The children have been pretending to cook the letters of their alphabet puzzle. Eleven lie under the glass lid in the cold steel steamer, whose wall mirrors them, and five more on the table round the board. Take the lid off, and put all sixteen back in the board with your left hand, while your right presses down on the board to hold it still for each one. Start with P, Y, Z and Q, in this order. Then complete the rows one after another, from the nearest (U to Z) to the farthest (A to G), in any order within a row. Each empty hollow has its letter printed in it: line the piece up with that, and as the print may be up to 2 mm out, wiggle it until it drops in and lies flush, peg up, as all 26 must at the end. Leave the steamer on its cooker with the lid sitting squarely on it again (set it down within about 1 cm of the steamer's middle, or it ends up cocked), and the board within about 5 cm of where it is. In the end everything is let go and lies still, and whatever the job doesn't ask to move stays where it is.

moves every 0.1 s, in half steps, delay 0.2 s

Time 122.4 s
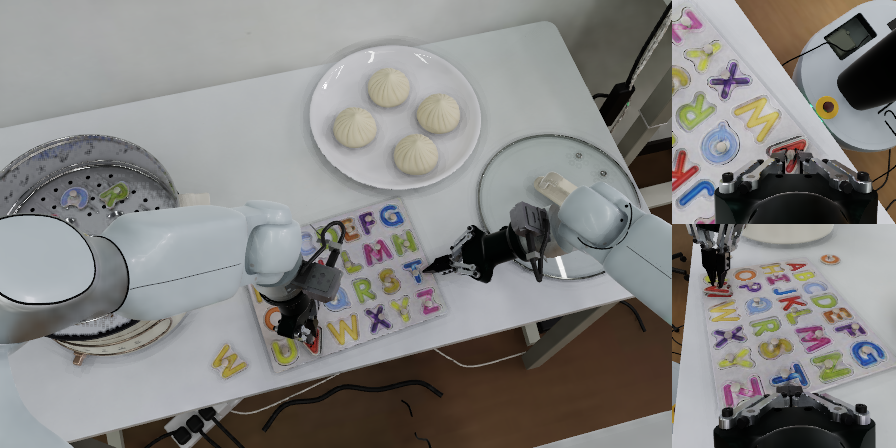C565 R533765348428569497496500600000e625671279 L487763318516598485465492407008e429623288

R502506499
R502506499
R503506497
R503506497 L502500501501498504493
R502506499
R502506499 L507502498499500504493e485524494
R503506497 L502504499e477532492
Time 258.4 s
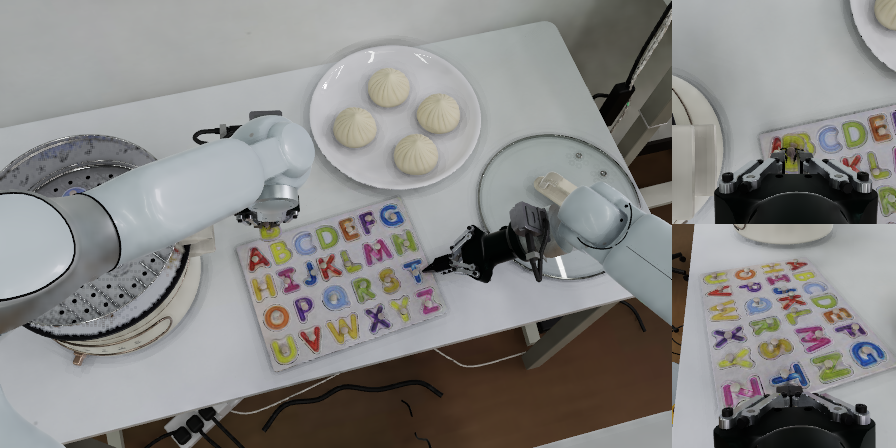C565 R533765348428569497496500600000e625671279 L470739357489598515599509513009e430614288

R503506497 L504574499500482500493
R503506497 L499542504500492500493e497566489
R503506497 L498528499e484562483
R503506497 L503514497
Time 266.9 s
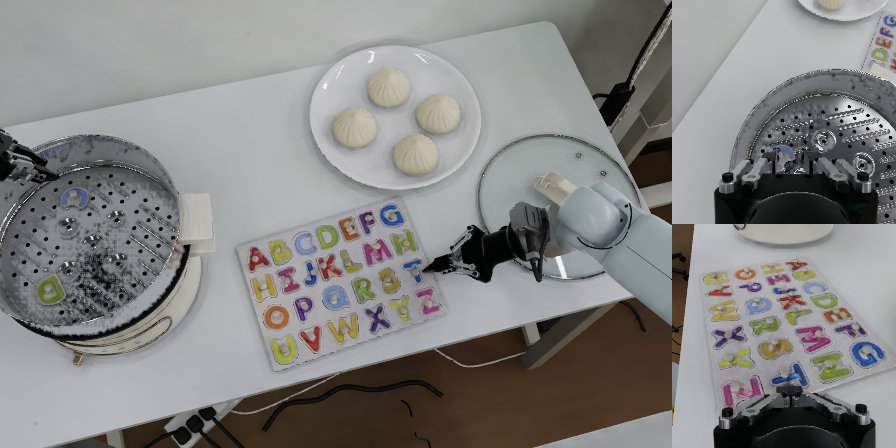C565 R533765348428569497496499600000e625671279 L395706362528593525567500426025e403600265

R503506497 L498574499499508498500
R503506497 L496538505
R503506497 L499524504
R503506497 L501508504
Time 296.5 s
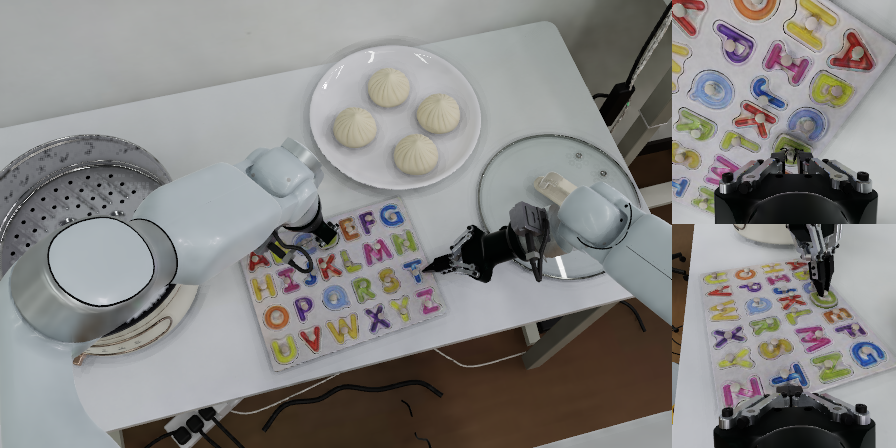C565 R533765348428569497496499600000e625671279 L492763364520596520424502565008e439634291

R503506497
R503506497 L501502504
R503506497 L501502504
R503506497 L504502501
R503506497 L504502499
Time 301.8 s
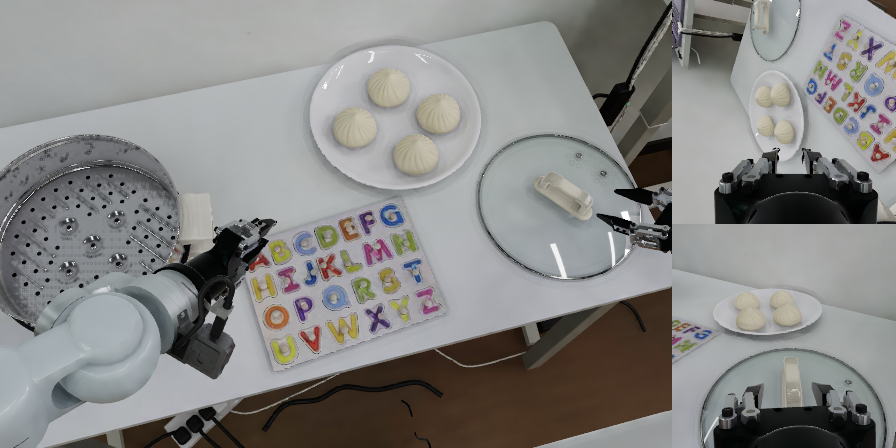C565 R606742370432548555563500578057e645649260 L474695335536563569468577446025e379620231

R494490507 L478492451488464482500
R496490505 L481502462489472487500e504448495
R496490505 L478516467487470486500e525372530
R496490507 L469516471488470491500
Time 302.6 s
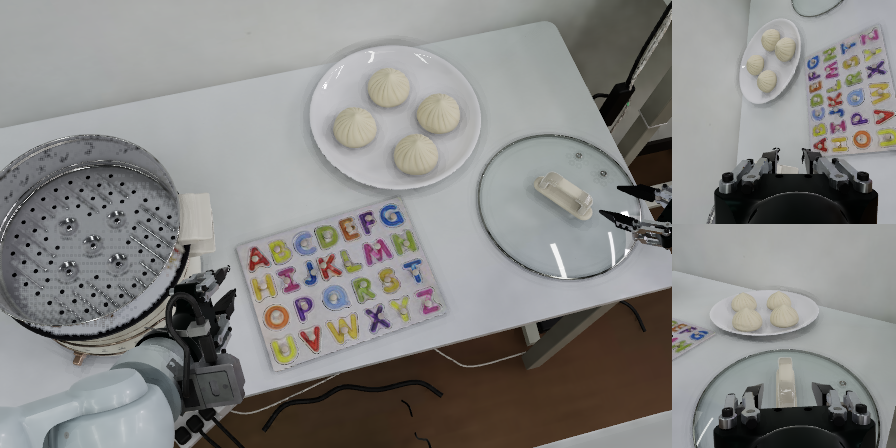C565 R607742372432547556563500577057e645651260 L463697318513572569526564428025e381603228

L455562459471454476500e495510495
L454566456470456475500e498498491
L443568457467458476500
L440572454466458474500
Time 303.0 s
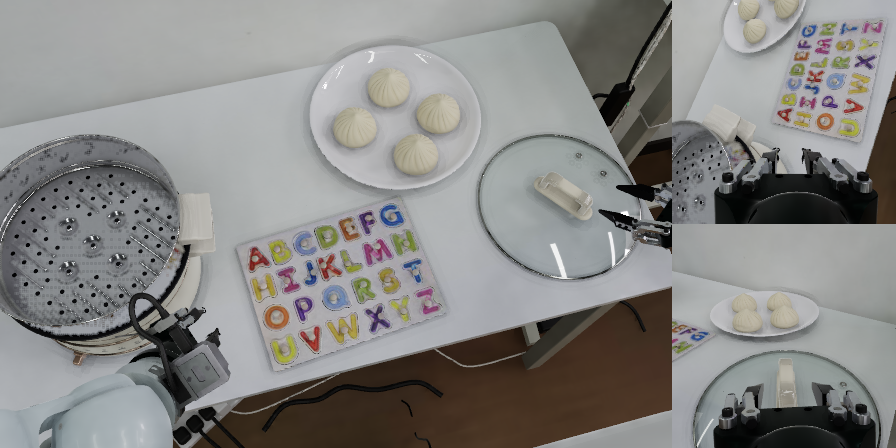C565 R606742372432547556563500578057e645651260 L455710308506584555559541430025e381603228

L437580450466462474500e492504469
L436586447466466474500e496496476
L440568461476476483500
L452552472486484490500
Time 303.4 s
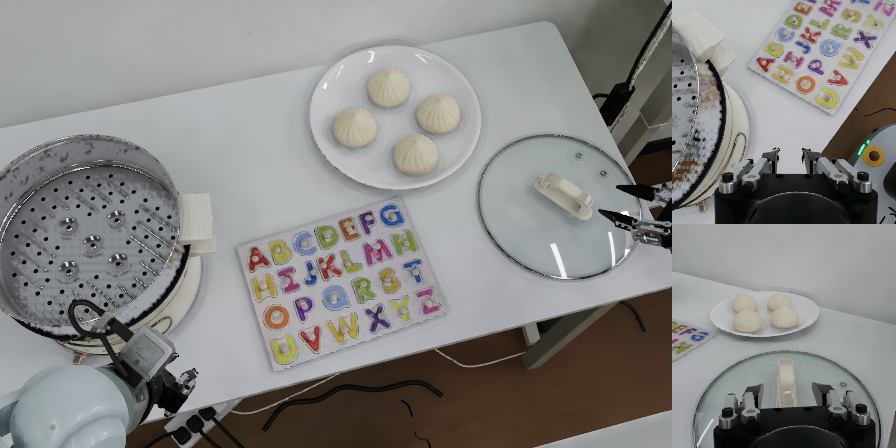C565 R606742372431547556563500578057e645651260 L445725297511593534581511442025e379605222

L476536483495492496500e506482514
L486526492e514470533
L490510499
L491502502
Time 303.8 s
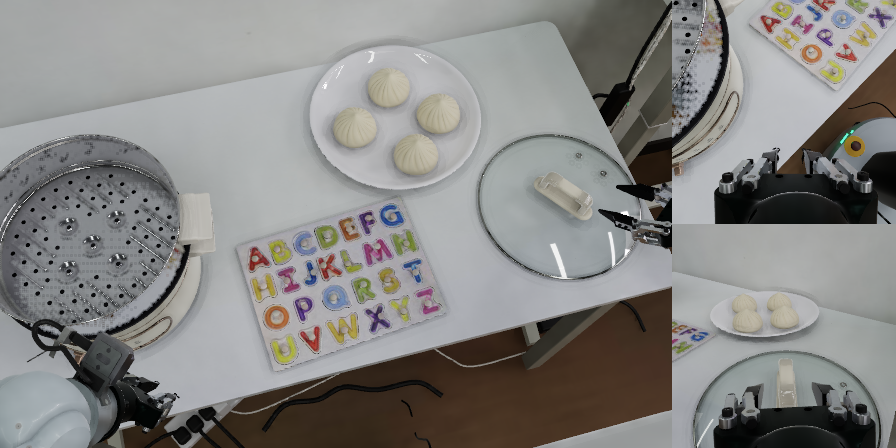C565 R606742372431547556563500578057e645651260 L439735291515595527587500450025e379605221

L497498503
L497498503
L497498503
L497498503
L497498503
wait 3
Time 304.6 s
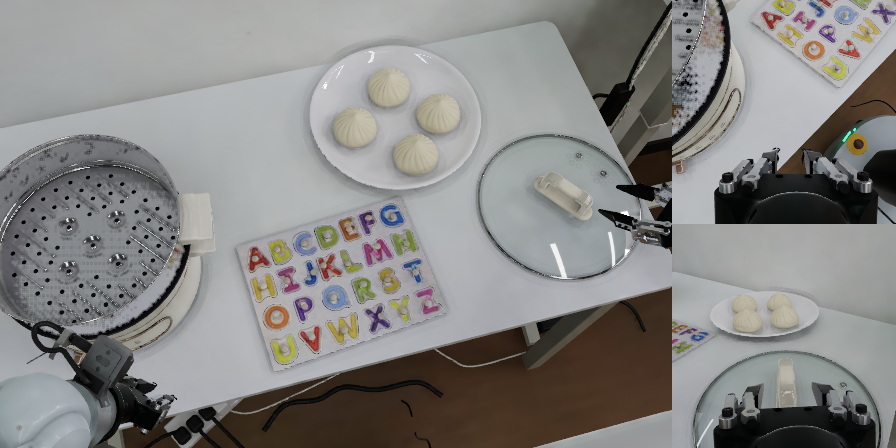C565 R606742372431547556563500578057e644651260 L438735291514595527587501450025e380603223

hold
R494506507
R486512513
R466528526
R453542537
R445546541
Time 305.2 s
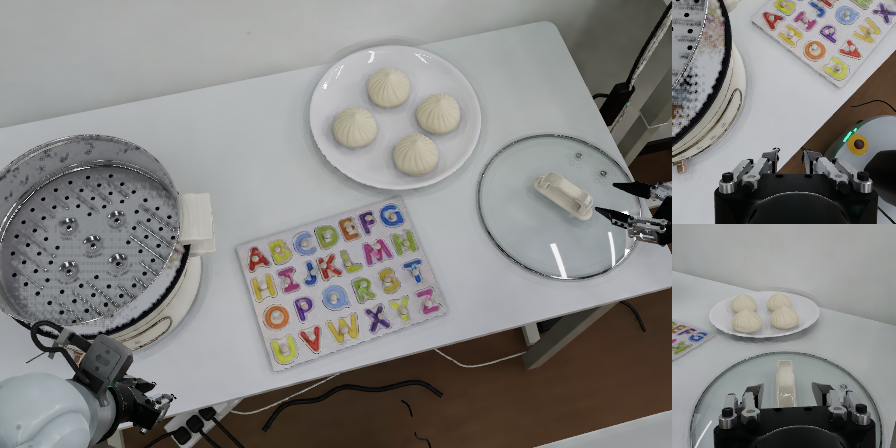C565 R605743374432547556563499578057e643654261 L437735291514595527587501450025e380602223

R448546540
R461536529
R471526521
R484518512
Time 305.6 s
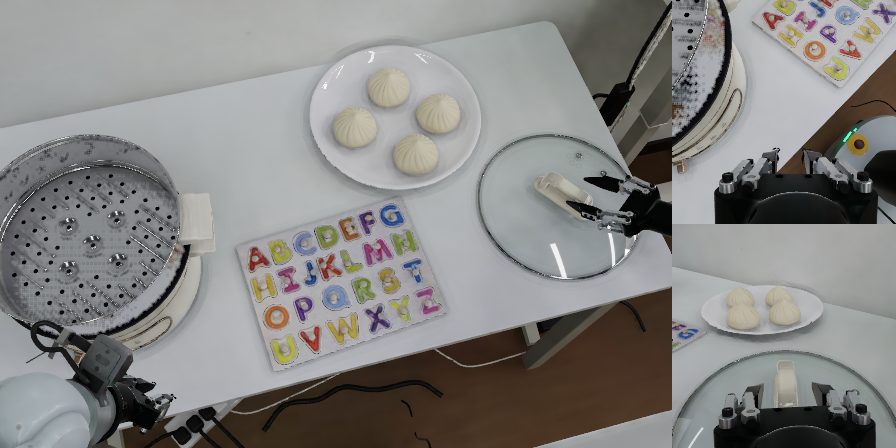C565 R596751381431547556563499578057e638663266 L437735291514595527587501450025e380602223

R489514509
R495512503500500500460
R498508499500500500460
R499506498498500499460
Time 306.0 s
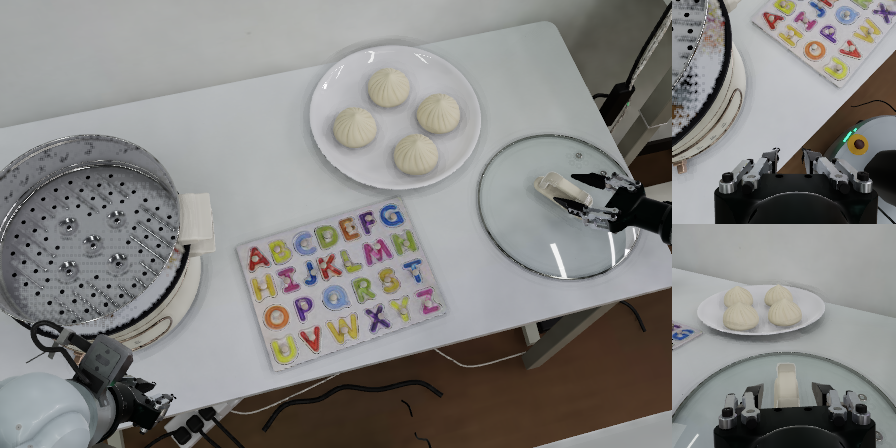C565 R593754383431546556563499578052e635667268 L437735291514595527587501450025e380602223

R501506498498500499472
R501506498498500499480
R501506498498500499480
R501504498498500499480
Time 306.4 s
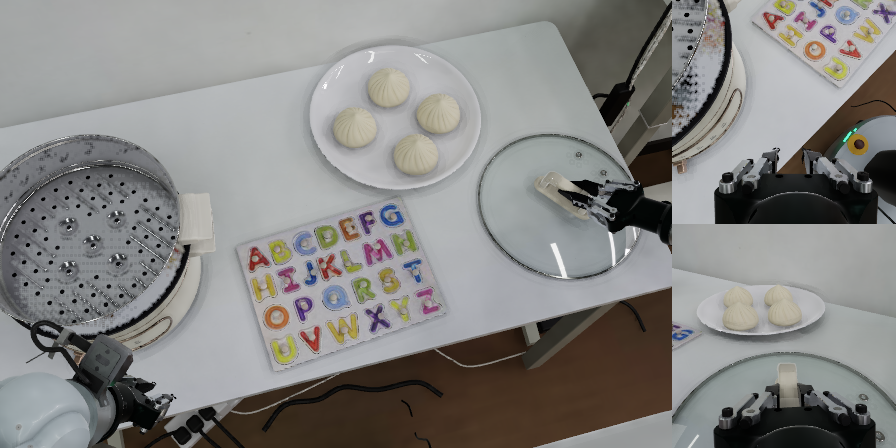C565 R593754383431546556563500578020e634668268 L437735291514595527587501450025e380602223

R501504498
R501504496
R501498498
R501492498
R501472498
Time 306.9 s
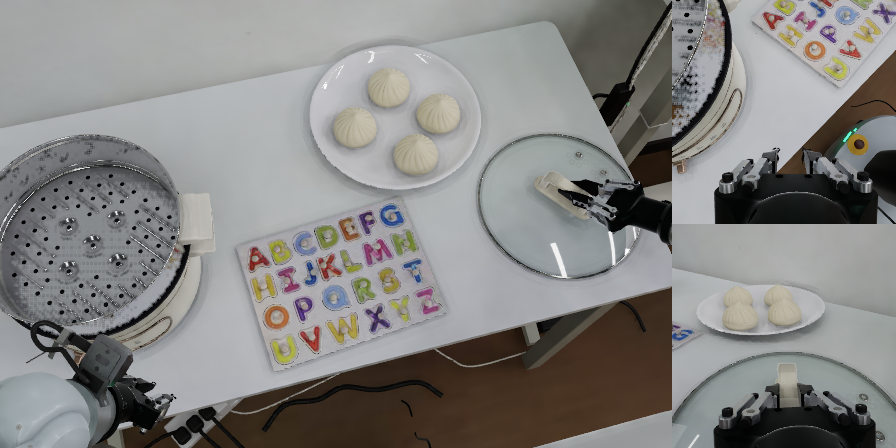C565 R593754384431546556563500578020e635667268 L437735291514595527587501450025e380602223

R501450498
R501410502
R499374510506502502490
R486354506506500502490
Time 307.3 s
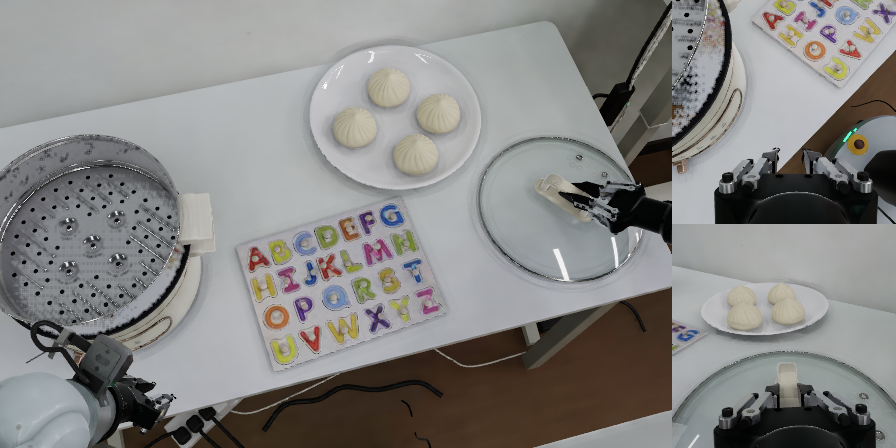C565 R592751381432549554563502578020e638662266 L437735291514595527587501450025e380602223

R471352498506496500490
R439366489506490500490
R417378486504488499490
R390404478504484501490
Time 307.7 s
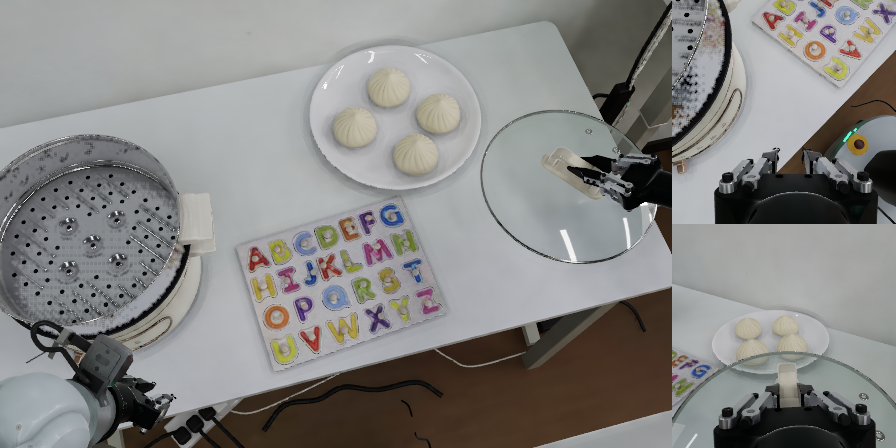C565 R587728381431548555563501578020e645647262 L437735291514595527587501450025e380602223

R376418476506482502490
R368432476505480504490
R364436475505478505490e490540508
R361436476507478506490e484556512
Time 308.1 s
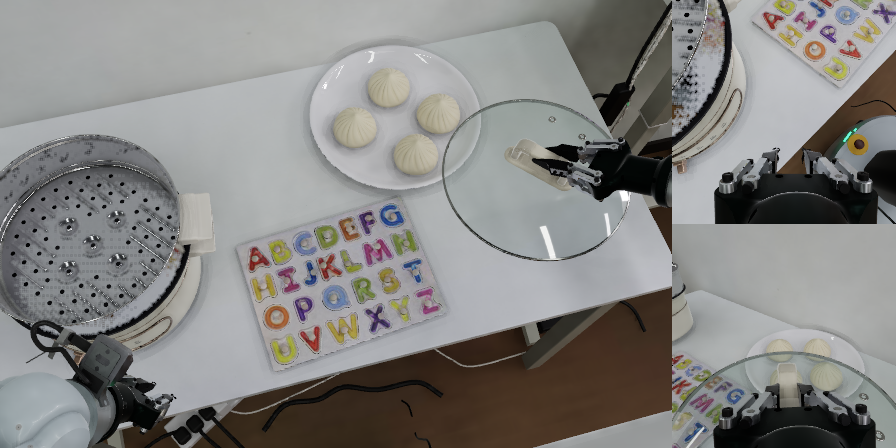C565 R567714375427550547554501584020e647640262 L437735291514595527587501450025e380602223

R358440474506476508490
R357444471504474507490
R355436477506474508490
R354432474506474508490
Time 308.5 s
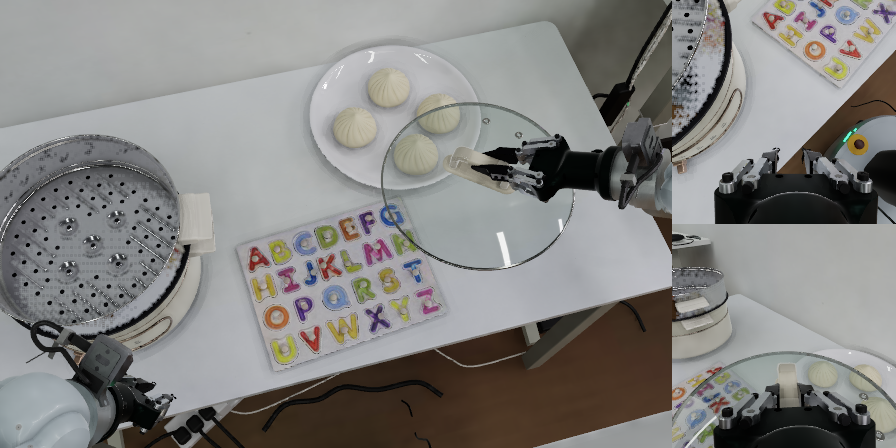C565 R543708368421550535541501591020e643649265 L437735291514595527587501450025e380602223

R354432472504474507490
R354434472504474507490
R354434472506472508490
R352438472506472508490
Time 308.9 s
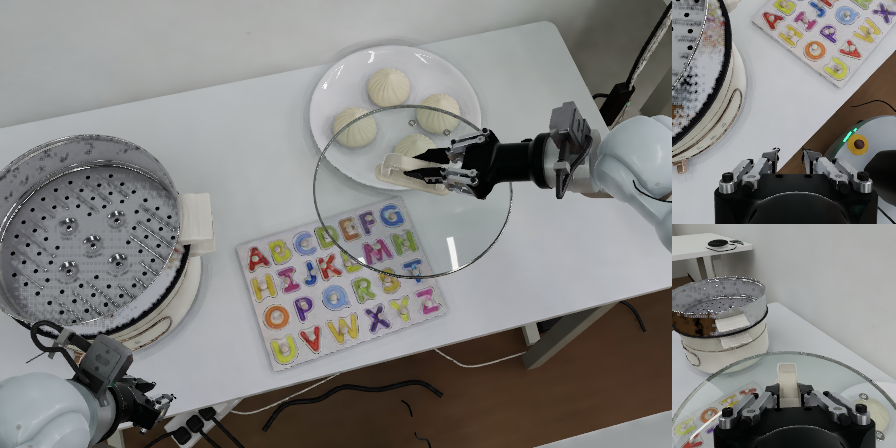C565 R517702362416550521525502597020e635661274 L437735291514595527587501450025e380602223

R352442474504474507490
R351446476504474507490
R352450474504474507490
R351456476502476507490
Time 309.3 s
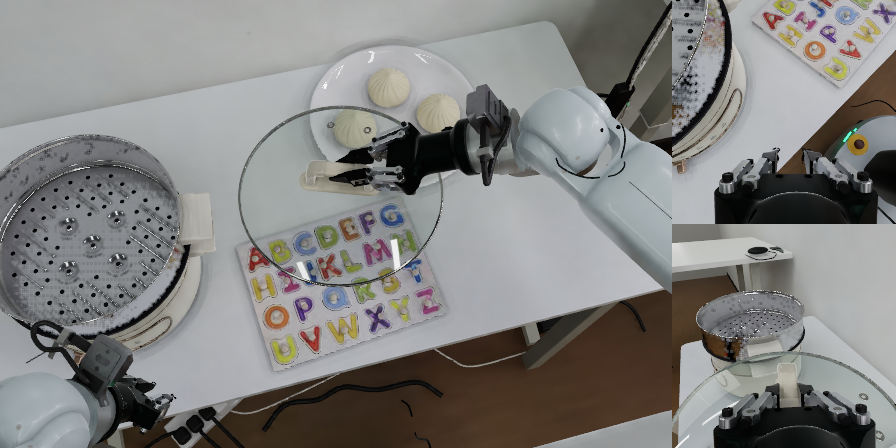C565 R494696357413549508510502600020e622668286 L437735291514595527587501450025e380602223

R351460476503476505490
R349464477503478505490
R349466477502480507490
R349470475502482507490e381480557
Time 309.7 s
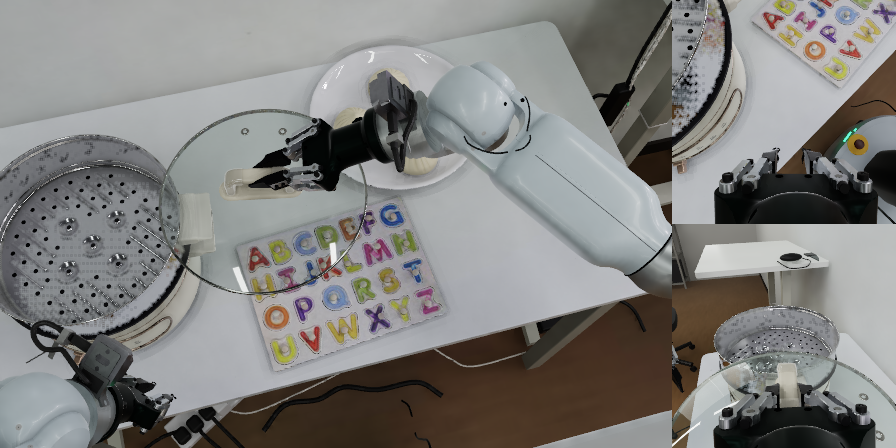C565 R465693352413549493492501600020e600671301 L437735291514595527587501450025e380602223

R351472476503482505490e377474549
R353472478503486505490
R351470478500490506490
R348472471500494506490
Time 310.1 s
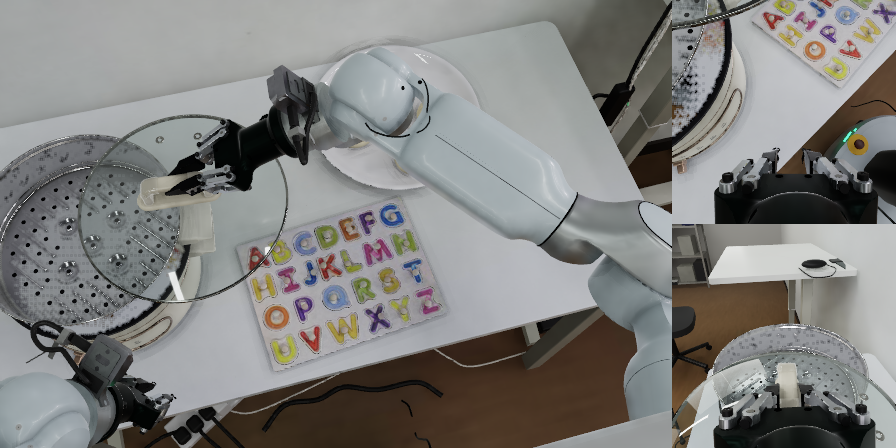C565 R438693349414549484482501598020e577669311 L437735291514595527587501450025e380602223

R348474471501496504490
R374492474501496504490e395468504
R399510476501496504490e418474498
R445524487
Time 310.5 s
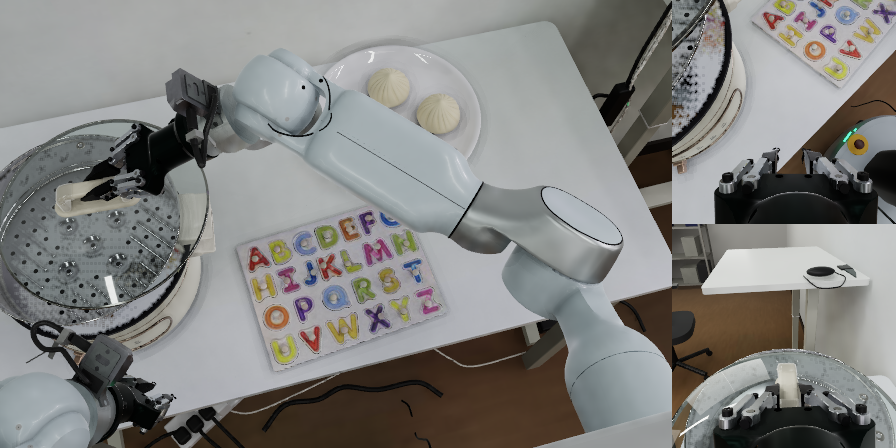C565 R411693346414548482479501598020e555666313 L437735291514595527587501450025e380602223

R474522495
R490510497
R494504498
R495492496e503490505
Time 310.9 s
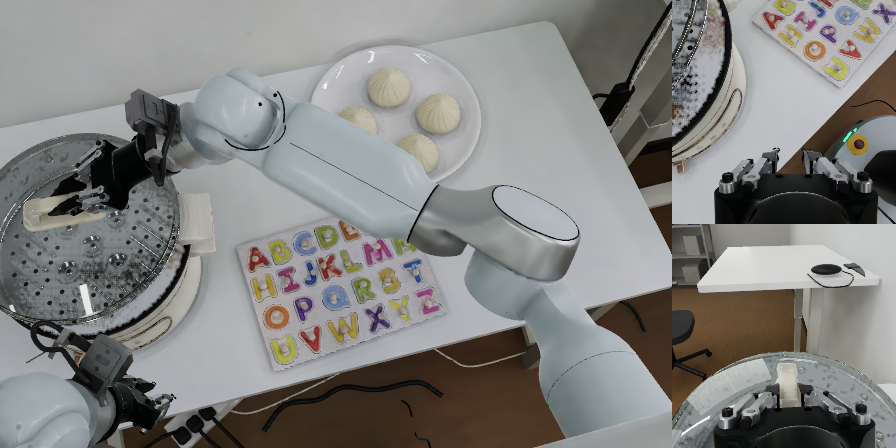C565 R402698344414548481478500598020e545664312 L437735291514595527587501450025e380602223

R495486496e504488507
R496482499
R494482498
R494482498
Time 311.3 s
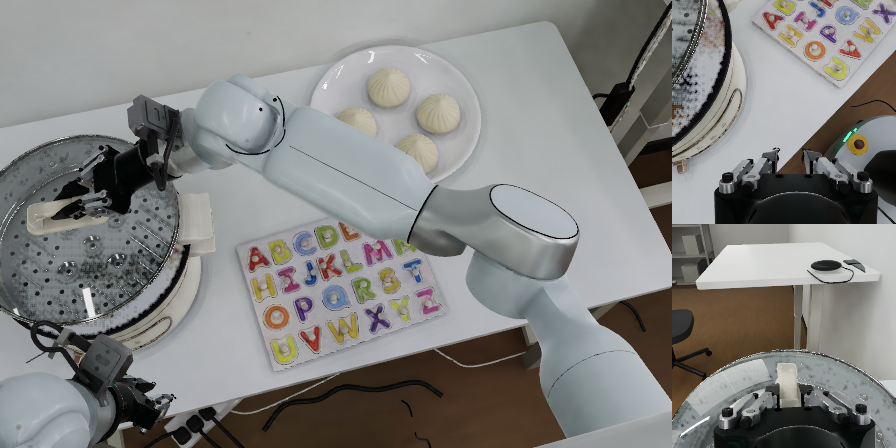C565 R402701344415548481479501598020e545664313 L437735291514595527587501450025e380602223

R494482498
R496484499
R496488499
R498492499
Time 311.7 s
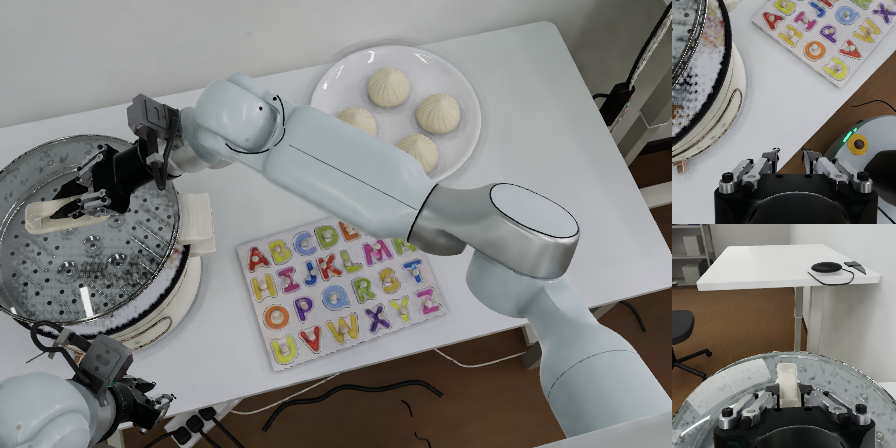C565 R402700344414548481478501598020e545664313 L437735291514595527587501450025e380602223

hold
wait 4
R500506500
R500510500
R500516500
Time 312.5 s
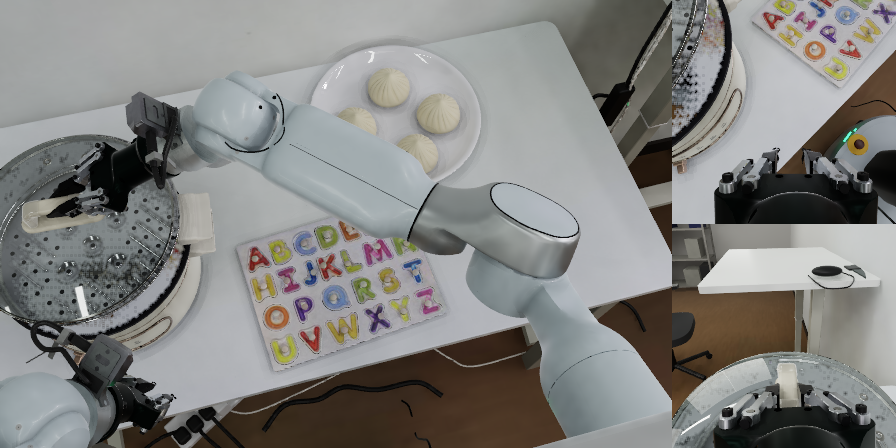C565 R401699343414547481478500598020e545664313 L437735291514595527587501450025e380602223

R501520498
R501520498
R501518498e503492505
R502514501e504488507
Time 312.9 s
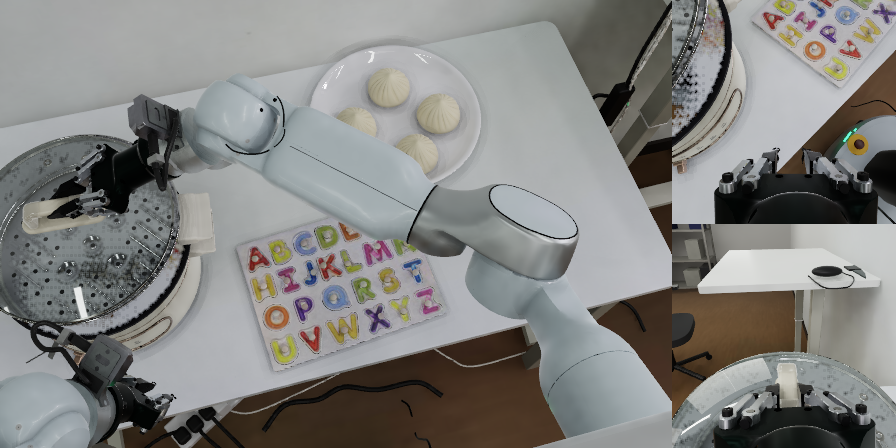C565 R401700343414546480478500598020e545664313 L437735291514595527587501450025e380602223

R504512501
R504512501501500498539
R504512501501500498539
R506514502501500498533
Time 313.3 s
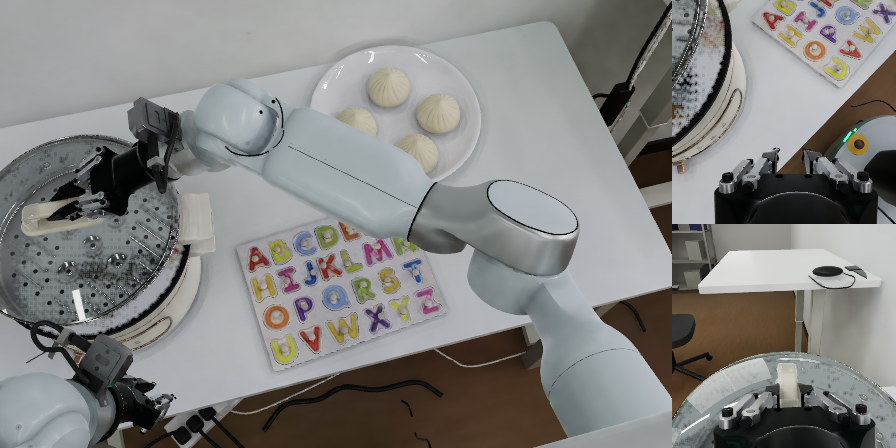C565 R401701343413546480478500598022e545663313 L437735291514595527587501450025e380602223

R506516502501500496514
R506516502
R504510501
R501506502
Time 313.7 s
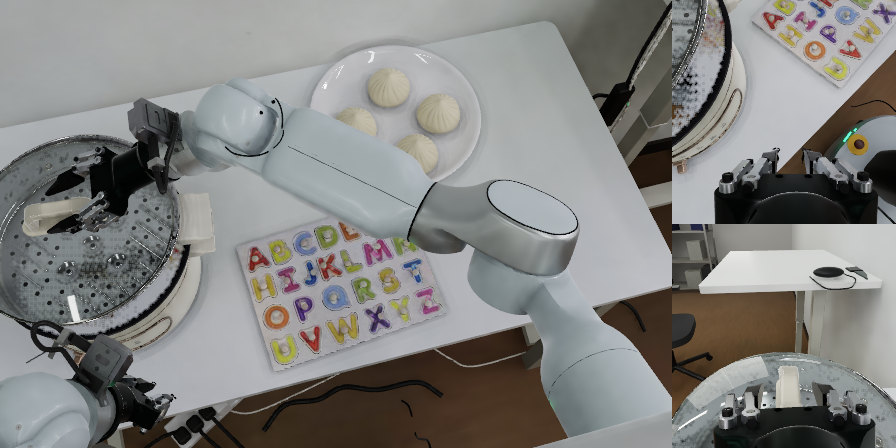C565 R401701343413546480478500597057e545663313 L437735291514595527587501450025e380602223

R501504502
R508496502
R514488502
R533470507
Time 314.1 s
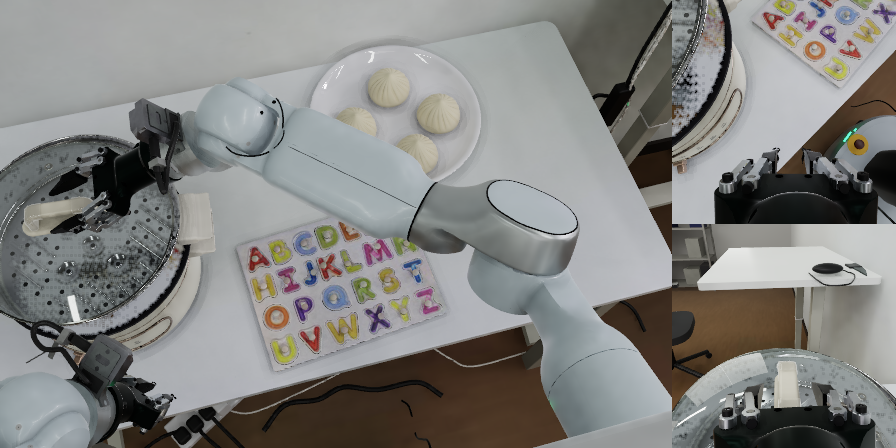C565 R401702343414547480478500597057e546662314 L437735291514595527587501450025e380602223

R550454514
R565444520
R574446524
R559460520e562476515
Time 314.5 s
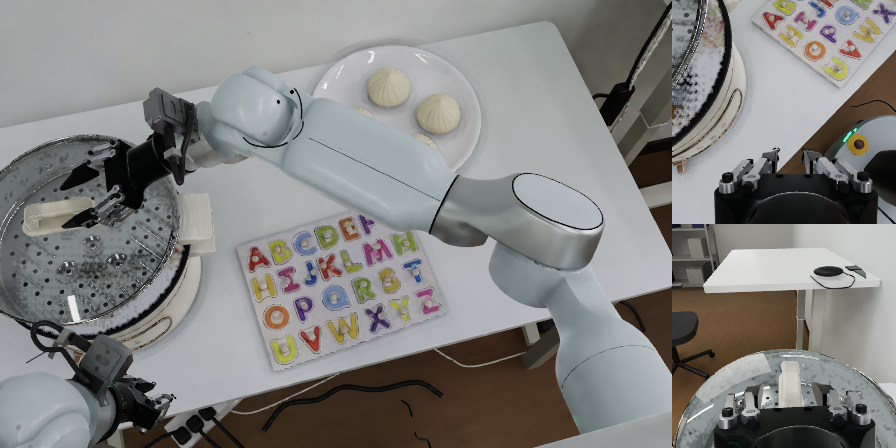C565 R408696344414547480477500597057e552661315 L437735291514595527587501450025e380602223

R541474517e544476512
R521490508
R507494504
hold
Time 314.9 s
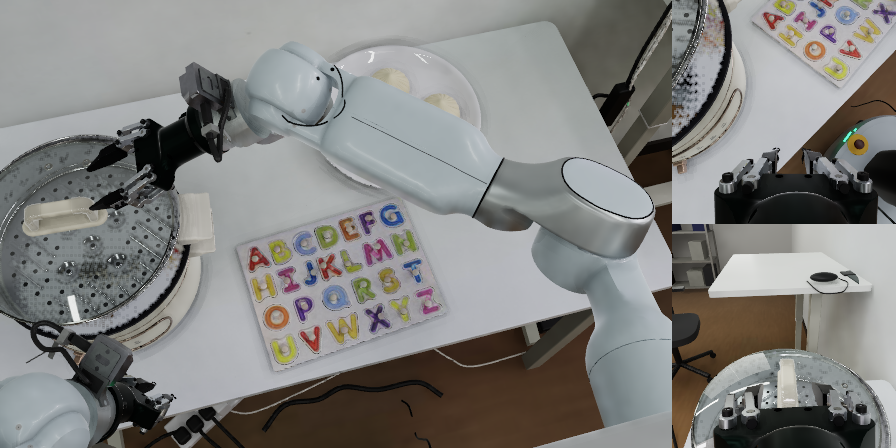C565 R418690347414547480478500597057e562658318 L437735291514595527587501450025e380602223

hold
R500496500
hold
hold
hold
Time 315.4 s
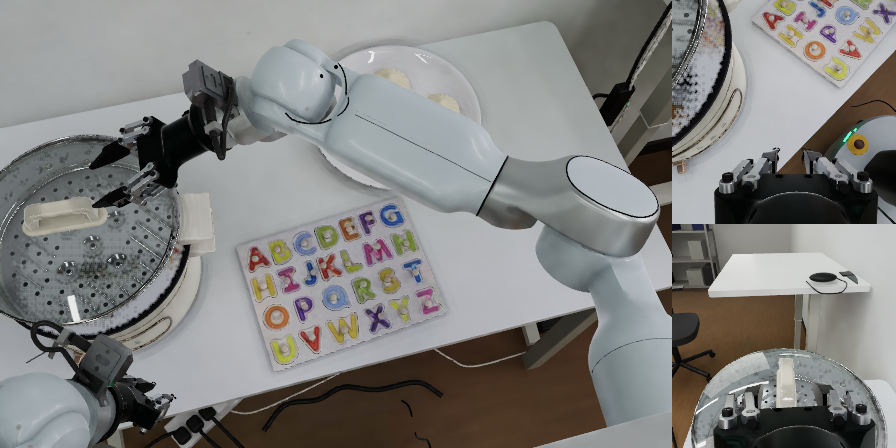C565 R418689347414547480478500597057e563657318 L437735291514595527587501450025e380602223

hold
R490506497
R481512495
R458528488
R438542483
R435550478
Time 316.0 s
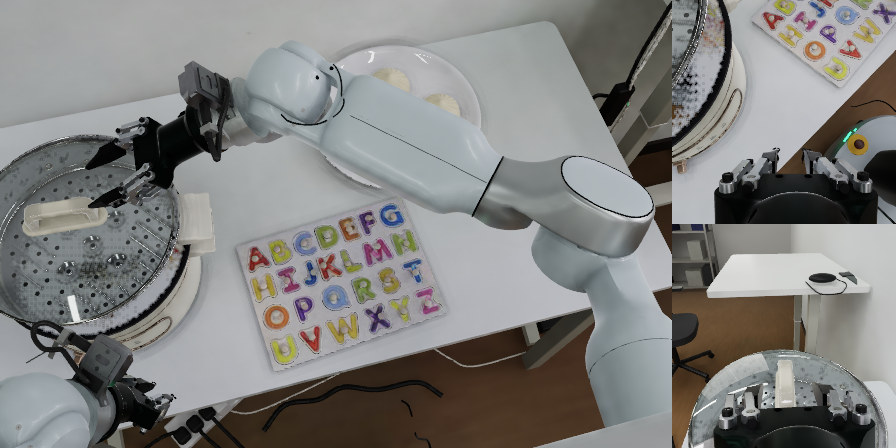C565 R416690347414546481478499598057e560658318 L437735291514595527587501450025e380602223

R439548479
R454538485
R466530487
R479518492
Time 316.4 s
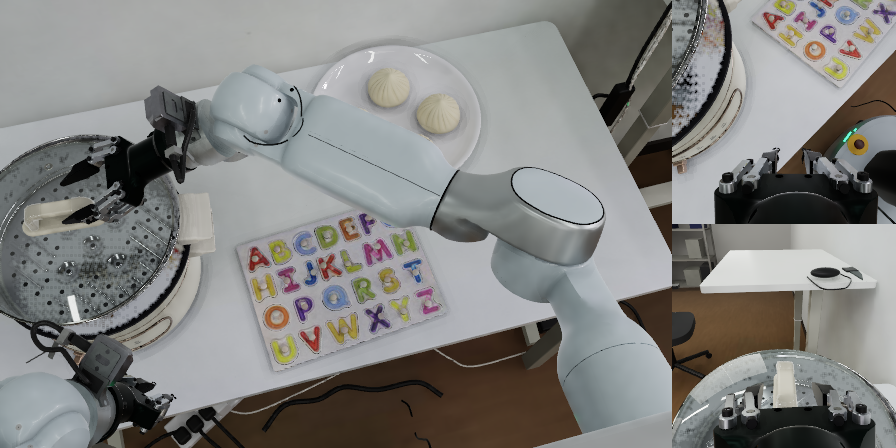C565 R405699345414546481478499598057e550660316 L437735291514595527587501450025e380602223

R487516494
R493510496500500500460
R497506497500500500460e499492504
R498504499500500500460e501490504
